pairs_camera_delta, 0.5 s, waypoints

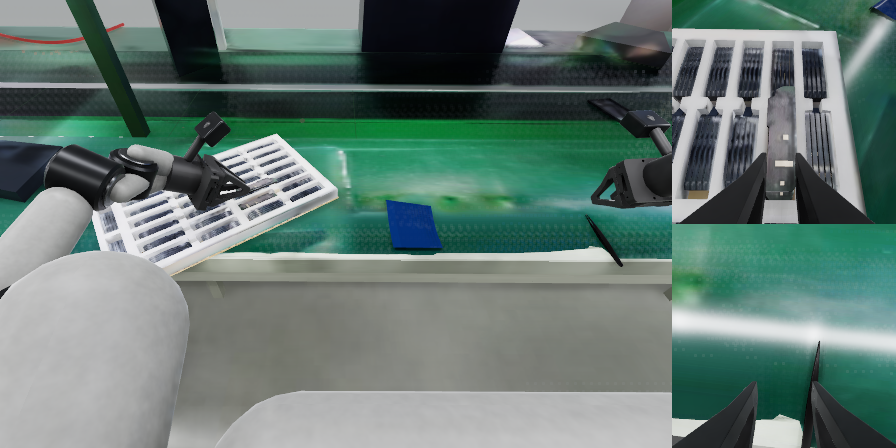R 464 -45 567, -7 23 97, 99 -6 9, 34. L -174 -68 609, 65 9 75, 58 58 -57, 18. Base. Camera 457, 1 -70 -72

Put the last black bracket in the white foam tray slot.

R: position x=+20 y=+17 z=+7 rotation rx=-0.9 ry=+3.9 rz=+3.1 grip=+1 | L: position x=-1 y=+3 z=+3 rotation rx=+0.3 ry=+0.2 rz=+0.0 grip=-4
